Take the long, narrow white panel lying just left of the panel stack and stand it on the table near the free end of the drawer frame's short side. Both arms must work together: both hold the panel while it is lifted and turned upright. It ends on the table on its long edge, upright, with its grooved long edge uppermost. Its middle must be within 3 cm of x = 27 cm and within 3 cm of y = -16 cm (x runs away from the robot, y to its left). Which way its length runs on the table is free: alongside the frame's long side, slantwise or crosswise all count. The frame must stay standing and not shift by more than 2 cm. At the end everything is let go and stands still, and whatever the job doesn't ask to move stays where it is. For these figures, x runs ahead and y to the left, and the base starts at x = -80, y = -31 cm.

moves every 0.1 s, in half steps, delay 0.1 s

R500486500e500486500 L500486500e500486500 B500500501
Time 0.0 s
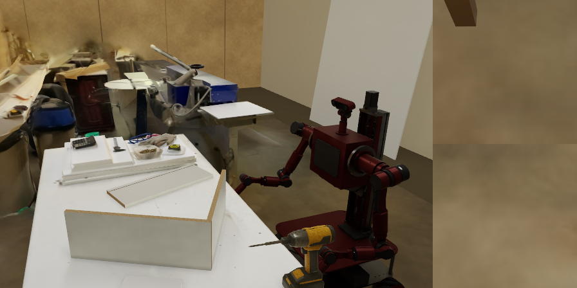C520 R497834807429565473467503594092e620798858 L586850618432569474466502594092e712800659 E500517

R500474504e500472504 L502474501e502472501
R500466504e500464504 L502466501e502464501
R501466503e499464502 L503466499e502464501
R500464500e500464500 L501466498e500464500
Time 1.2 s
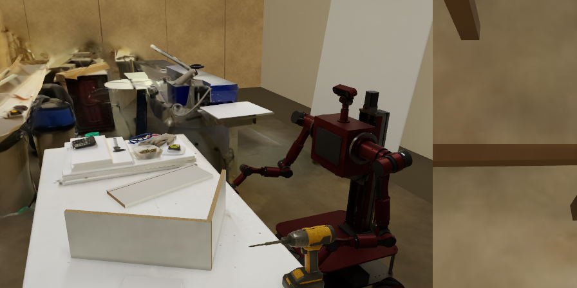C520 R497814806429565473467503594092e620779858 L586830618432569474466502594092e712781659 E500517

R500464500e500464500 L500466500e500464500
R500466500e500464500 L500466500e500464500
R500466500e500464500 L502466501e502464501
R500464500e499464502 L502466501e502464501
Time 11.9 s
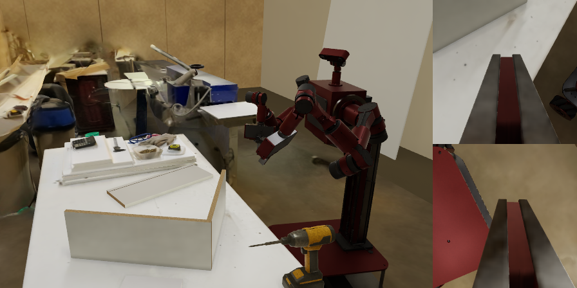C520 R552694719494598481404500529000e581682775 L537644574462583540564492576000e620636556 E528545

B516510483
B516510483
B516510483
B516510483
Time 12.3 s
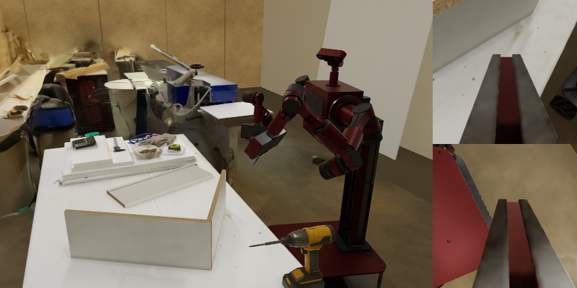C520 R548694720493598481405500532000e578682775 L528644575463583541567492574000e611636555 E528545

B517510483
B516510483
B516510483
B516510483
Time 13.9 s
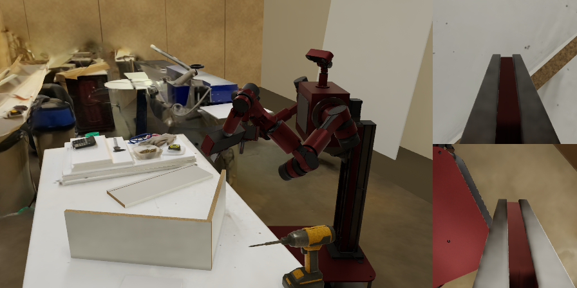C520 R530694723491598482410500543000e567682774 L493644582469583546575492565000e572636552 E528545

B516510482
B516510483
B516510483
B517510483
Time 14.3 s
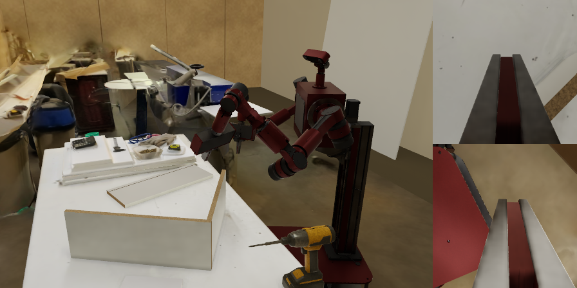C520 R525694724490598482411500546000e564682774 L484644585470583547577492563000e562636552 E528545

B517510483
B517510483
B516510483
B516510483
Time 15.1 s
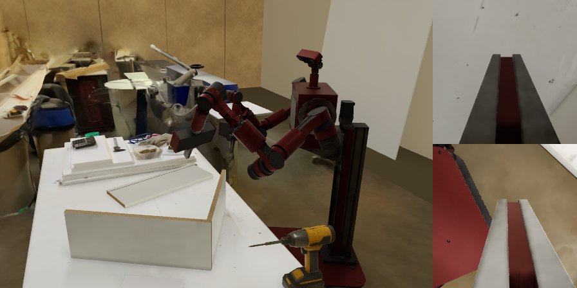C520 R517694727489598483414500552000e559682774 L466644590473583548581492558000e543636552 E528545

B516510483
B516510483
B516510483
B516510482
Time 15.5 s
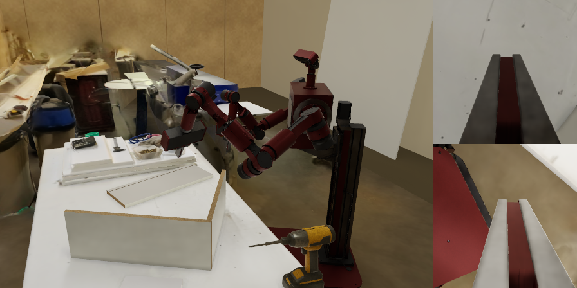C520 R512694729489598483416500554000e556682775 L458644593475583549583492555000e533636553 E528545

B516510482
B516510483
B516510483
B516510483
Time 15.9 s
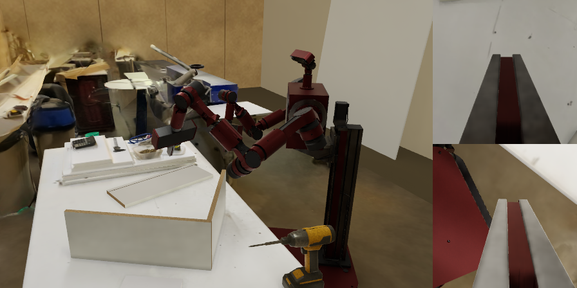C520 R508694730488598484418500557000e553682775 L449644597476583550585492553000e523636554 E528545

B516510483
B516510483
B516509483
B516509483
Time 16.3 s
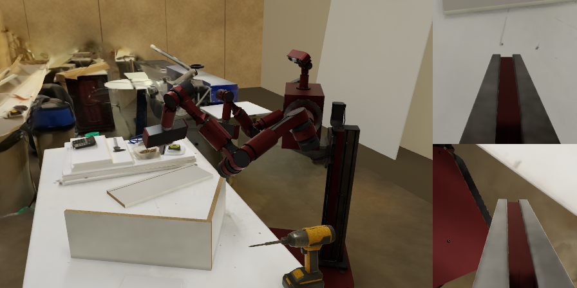C520 R504694732488598484420500560000e550682775 L441644601478583551586492550000e514636556 E528545

B516509483
B517509482
B517509483
B517509483
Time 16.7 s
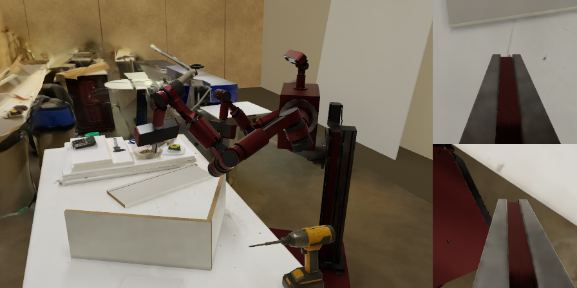C520 R500694734487598485422500562000e548682775 L433644605480583551588492547000e504636557 E528545

B517509483
B517508483
B517508482
B517508482
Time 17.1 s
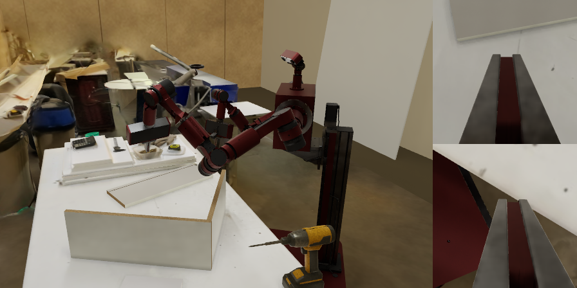C520 R496694736487598485423500564000e545682776 L425644609481583552589492545000e495636559 E528545

B517508482
B517508483
B517508483
B517508483
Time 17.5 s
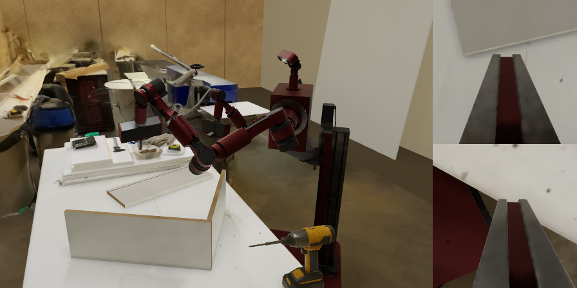C520 R492694738486598485426500567000e542682777 L417644613483583553591492542000e485636562 E528545

B517509483
B517509483
B517509483
B517508483
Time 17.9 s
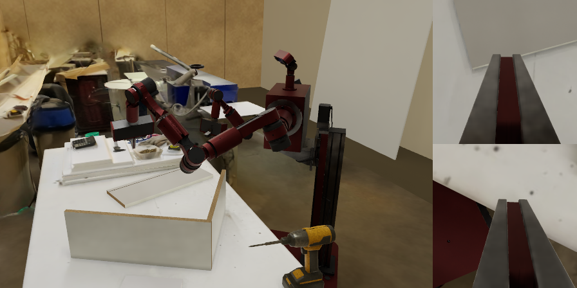C520 R488694741486598486428500569000e540682778 L410644618484583553592492539000e476636565 E528545

B517508483
B517508483
B517508483
B518508483
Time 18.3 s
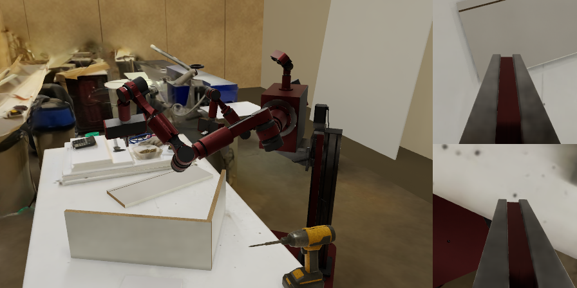C520 R484694743486598486430500571000e537682779 L402644623486583553593492536000e466636568 E528545

B518509483
B518509483
B517509483
B517508483
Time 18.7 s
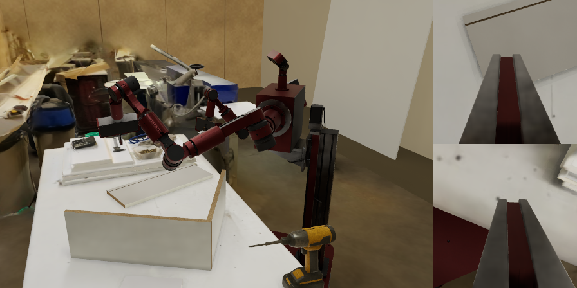C520 R480694746485598487432500573000e534682780 L394644628488583554594492533000e457636571 E528545

B517508483
B513506487
B508504491
hold
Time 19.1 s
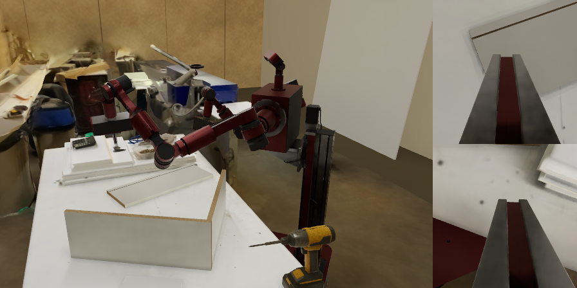C520 R477694748485598487434500575000e532682780 L388644633489583554595492531000e450636574 E528545

hold
hold
hold
hold
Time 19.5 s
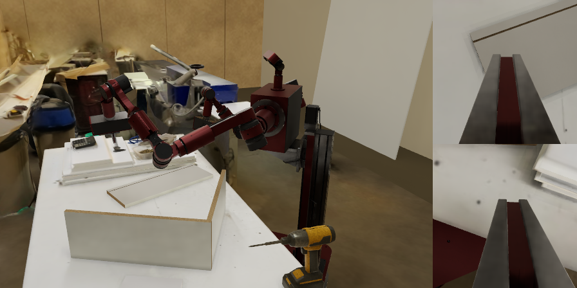C520 R477694749485598487434500575000e532682781 L388645634490583554595492530000e449636574 E528545

hold
R500500500 L498504500500498498500
R500502498 L498506502500496496500
R500504498 L496514504498488494500
R498506496 L494524506499482492500
R498510496e509504483 L489536509497476490500
R498512494e512506479 L487544511497470486500
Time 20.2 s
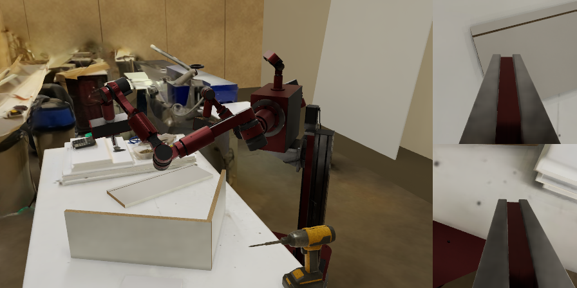C520 R477696748485598488434499575000e533683780 L386650635488585552589486543000e448639575 E528545

R497514490 L485554515495462482500e495534518
R495516490498502500500 L485562517496456480500e494538524
R497518492 L482568521496454480500
R497520492 L481572519494452477500
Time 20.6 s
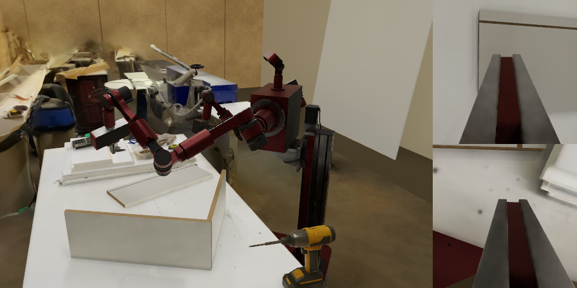C520 R476699746485598487435500576000e535685777 L382662638485588545567476570000e447646579 E528545

R495522490 L480574521494450475500
R495522488e514506479 L480574521496450478500
R497520490e514506477 L482574521496450478500
R497520488 L482574521494450475500
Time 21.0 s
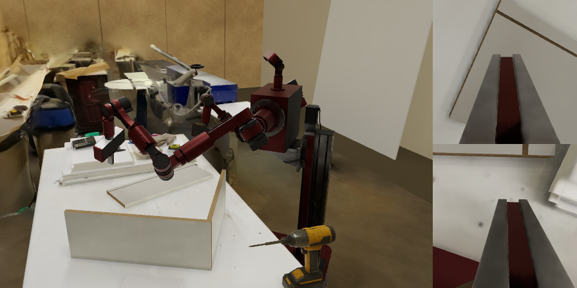C520 R475703744485598487435500576000e537687775 L378678642486592536531470590000e446652585 E528545

R497520490 L480572521494450475500
R497520490500502500500 L480572521496450478500
R495520490 L482572521496450478500
R495520490 L482572523494450475500
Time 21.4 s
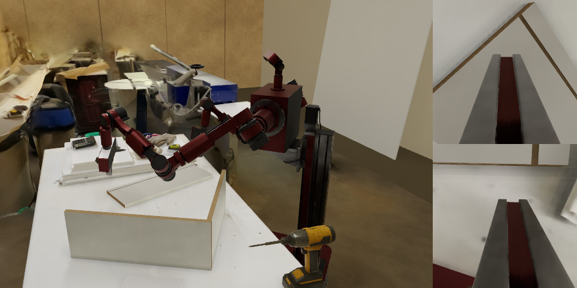C520 R474708742485598487436500576000e539688773 L374694646491596527488472595000e443656594 E528545

R497520490 L482566521496452478500
R497520490 L482560521496454480500e489514559
R497516492 L487554517495462482500e492510558
R496514494 L488546519497468486500
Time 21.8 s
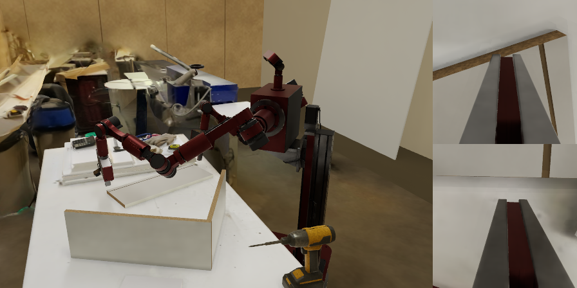C520 R473712740485598487436500576000e540689772 L370708650498598521453480586000e441658605 E528545

R498510496e507500487 L491536513499474490500
R498508496e507500485 L493526512499480492500
R500504494 L494516506498486494500
R500502498 L496508506498492496500
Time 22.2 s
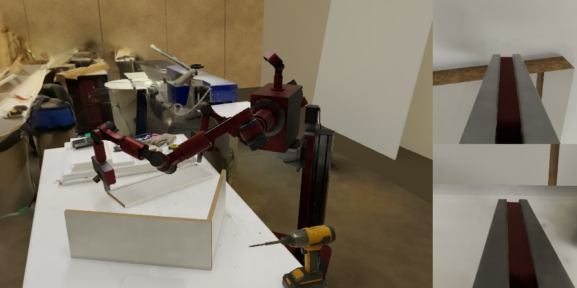C520 R473714739485598487436500577000e542690770 L369714652501598520439485577000e440658611 E528545

L500504502
hold
hold
hold
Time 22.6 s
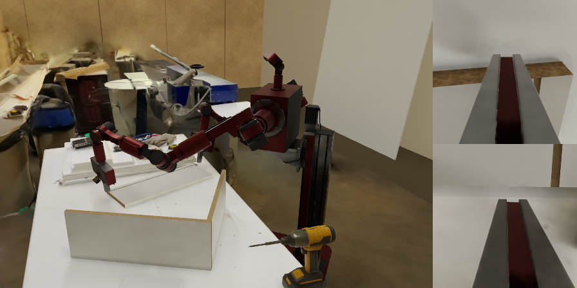C520 R473714739485598487436500577000e542690770 L368714652502598520437486576000e439658613 E528545

R500506500 L498506498
R500514500 L496514496
R500516502 L496516496
R500516502 L498516496
R500514502 L498514496
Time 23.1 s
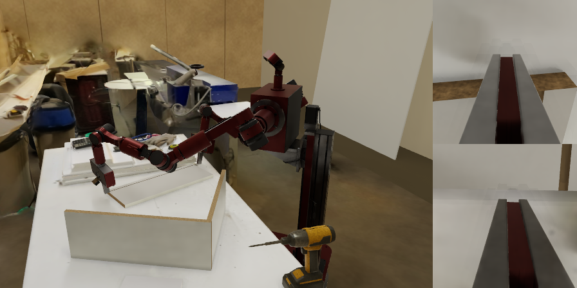C520 R473717739484598486436500577000e543691770 L368717651502598520437486576000e440658613 E528545

R500512500 L498512498
R500510500 L500510500
R500510500 L500510500
R500508500 L500508500
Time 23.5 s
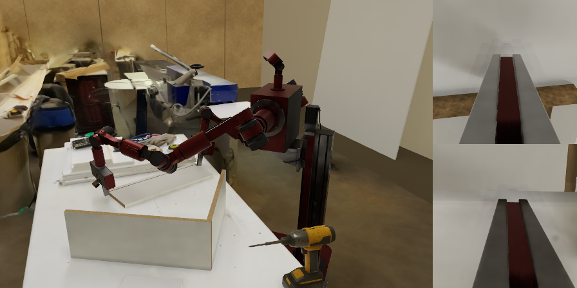C520 R473719739484598487436500577000e544692770 L367719651502598520437486576000e440659613 E528545

R500508500 L500508500
R500508500 L500508500
R500508500 L500508500
R500506500 L502508500
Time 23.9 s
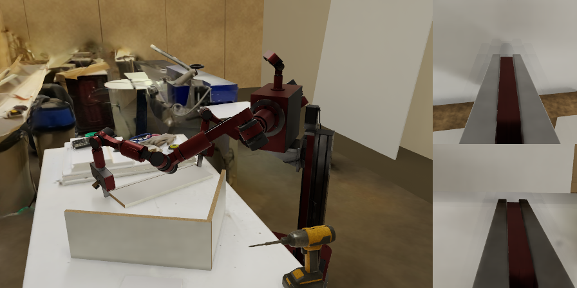C520 R473721739485598487436500577000e545693770 L367721651502598520437486576000e440660613 E528545

R500506500 L502506500
R500506500 L500506498
R500506500 L498506500
R500506500 L500506500
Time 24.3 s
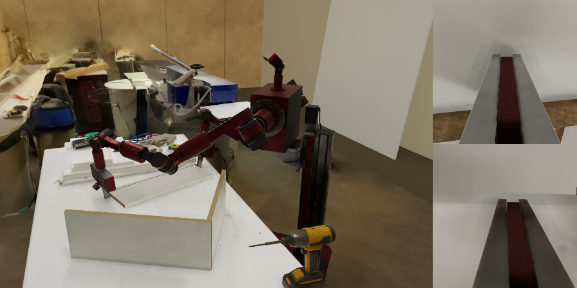C520 R473722739484598487436500577000e545694770 L367722651502598520437486576000e440660613 E528545

R500506500 L500506500
R500500500 L500500500
R500500500 L500500500
R500500500 L500502500
R502498500 L502498500
R502498502 L502496498
hold
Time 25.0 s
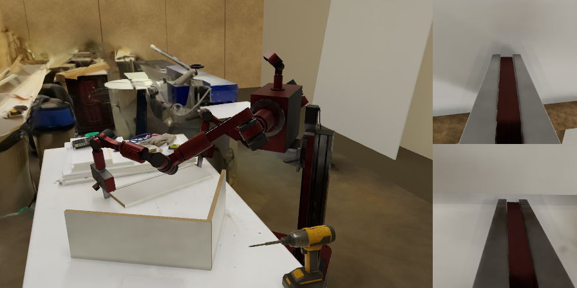C520 R473722739484598486436500577000e545694770 L367722651501598520437485576000e440661613 E528545

R496496496 L506498504
R491494491 L509498509
R489494491 L511500509
R491496491 L510500507
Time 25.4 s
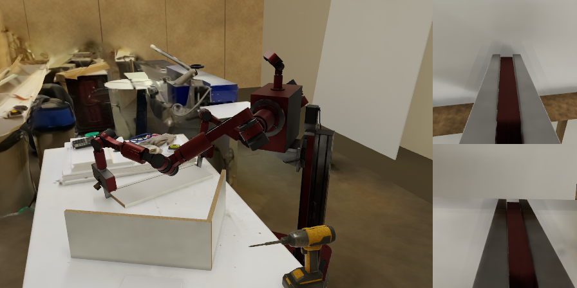C520 R472722739485598487436500577000e544693770 L369722652501598519437486576000e441662613 E528545

R494498496 L508500505
L504500502
hold
L504500504
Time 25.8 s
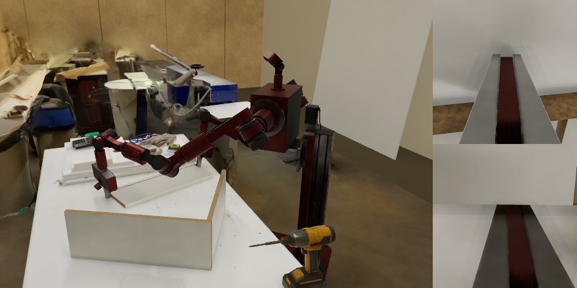C520 R472722739486598488436500577000e544692770 L369722651500598519436486576000e441663612 E528545

L504500504
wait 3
R498498498 L504498502
R496496498 L504496504500500498500
R496488498 L504490502
R498484496 L504486502
R500472494 L504474502500500498500
R500462494496500500500 L506464502
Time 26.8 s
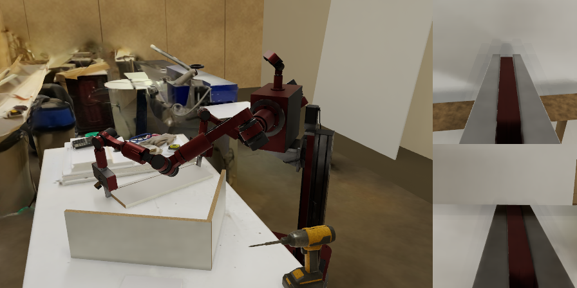C520 R472720739486598488436500577000e543691770 L369720651502598518436487576000e441661612 E528545

R501460492494500500500 L506462498498500496500
R503460490494500500500 L508464497496500494500
R505460488492500497500 L510462495496500494500
R505462488490500497500 L511462493496500496500
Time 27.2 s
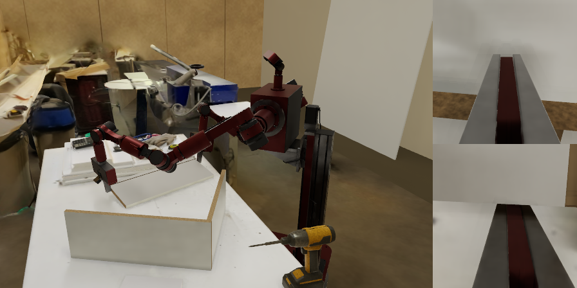C520 R473712737488598484436505577000e540687769 L371712650504599516435491576000e439656613 E528545

R507462486490500497500 L511464493494502496500
R507462483490500497500 L513466491494502494500
R509464483488500497500 L515464489494500494500
R509466483488500497500 L515466487492500493500
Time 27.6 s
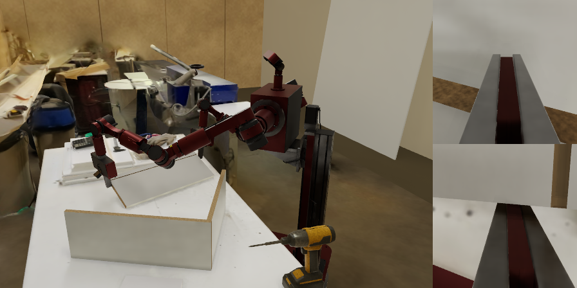C520 R476704735491597477436513576000e539684767 L373704647508599511435497576000e438652613 E528545

R509466483488500497500e500484480 L517468485493500491500e495484510
R511468483488498497500e502484478 L519468483495498492500
R511470483488498497500 L524470480494498494500
R507470485488498497500 L526472474494496494500
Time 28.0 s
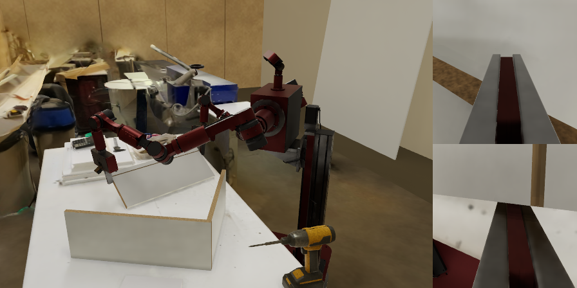C520 R478698731495595469436521574000e538681765 L377698643513599505434504575000e437649613 E528545

R505470486488496497500 L530474470494494494500
R505472486488494497500 L531476468494494494500
R505474484490494499500 L531478466494494494500
R505474482490496499500 L531476464496494494500
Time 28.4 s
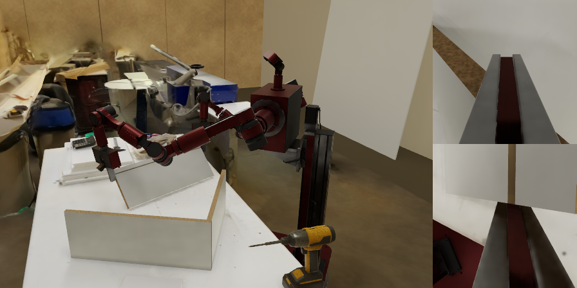C520 R480693729498592461434528570000e537678764 L382692636517599502431511571000e438649609 E528545

R506474478492496501500 L529476462496494496500
R506474476492496501500 L529476460498494496500e508514479
R504474474492494503500 L529478456500494498500e510518477
R502474474494494504500 L530480454500494500500
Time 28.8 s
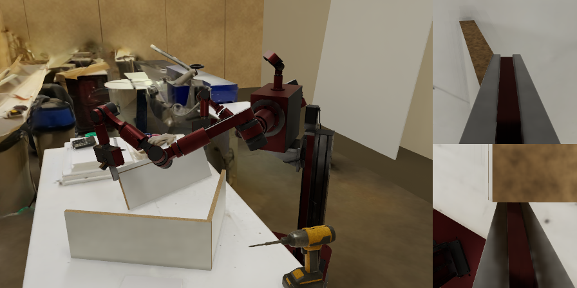C520 R481688724500590456432532566000e537676762 L388687627519598501428513568000e439651603 E528545

R500476472498494506500 L530480450500494498500
R498478470499494510500e508486475 L530480446500494498500
R499480466501494512500e510490473 L530482444500492500500
R499480462501494512500 L530484442500492500500
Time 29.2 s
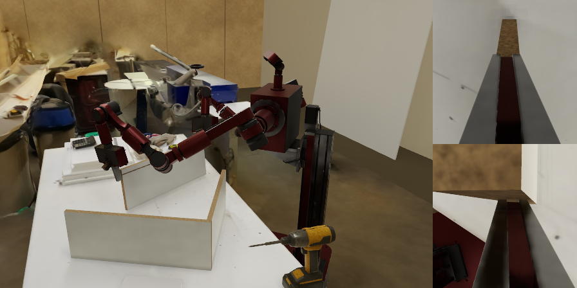C520 R482684719497589456427528562000e538674758 L395683616519598502424513564000e442653595 E528545

R497482464501494514500 L531486440500492500500
R497484462501494514500 L531486440500492500500
R497486460503494514500 L529490440500492498500
R497488460503494514500 L529492440500492498500
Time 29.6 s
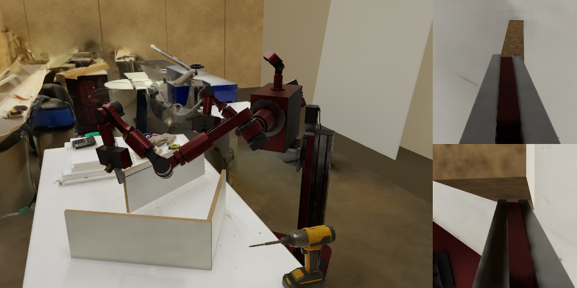C520 R481681711490590457422520560000e539672754 L401680603519598503421514559000e447655585 E528545

R497492460505492514500 L529494440500494500500
R499494458505492514500 L526496442500494500500
R499496460505494514500 L524500448
R501500462505496514500 L522502452500496500500e528496450
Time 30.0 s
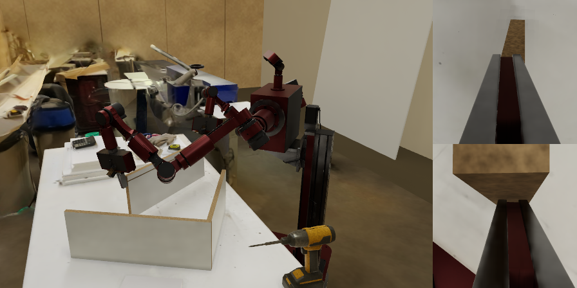C520 R481680703483590460418509556000e542672750 L406680591519598504418514555000e451656577 E528545

R502502468505496512500 L519504459e528494454
R502502472505496512500 L517504465500496500500
R502502478505498510500 L514504473
R502502480503500510500 L512504479
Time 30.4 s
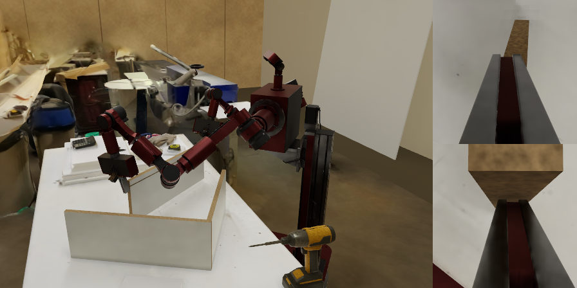C520 R481681697476590464416499554000e544673748 L410681583519598504416514553000e456656570 E528545

R501500484503500508500 L509504485
R501500492e491502511 L504502494e507494488
R500498494502498504500 L502500496e507492487
R498498496 L502500496
